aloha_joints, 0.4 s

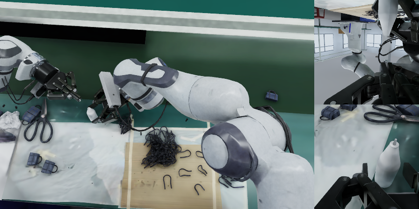R joints 10 61 32 -84 42 135 58, 503 248 36, -35 76 -55, 91 43 0, 57. L joints 47 65 -39 -78 -20 73 131, 519 285 140, -52 -84 -14, 85 -52 0, 5. Camera 95 -28 1019, 43 3 -90, 8 -100 0
[0.817, 1.143, -0.681, -1.353, -0.357, 1.281, 2.294, 0.05, 0.180, 1.073, 0.558, -1.466, 0.742, 2.356, 1.015, 0.65]

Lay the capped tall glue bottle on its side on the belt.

[0.819, 1.138, -0.680, -1.361, -0.358, 1.283, 2.294, 0.00, 0.192, 1.076, 0.551, -1.456, 0.737, 2.358, 1.026, 0.16]
